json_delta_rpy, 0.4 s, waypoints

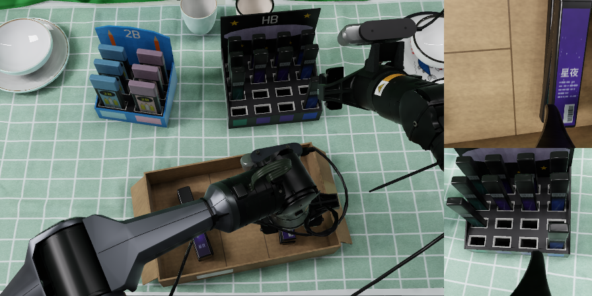R 391 -175 213, 61 23 -76, 20 -97 -14, 62. L 214 -101 73, 5 -14 -99, 14 -98 15, 40. Camera 4 -2 851, 39 2 -92, 1 -100 -1

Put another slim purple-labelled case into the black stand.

{"right": {"position": {"x": -0.1, "y": 0.0, "z": 0.3}, "rotation": {"roll": -0.1, "pitch": 0.1, "yaw": 0.0}, "grip": 0.63}, "left": {"position": {"x": -0.6, "y": 0.5, "z": -28.3}, "rotation": {"roll": 3.5, "pitch": 1.6, "yaw": 0.4}}}
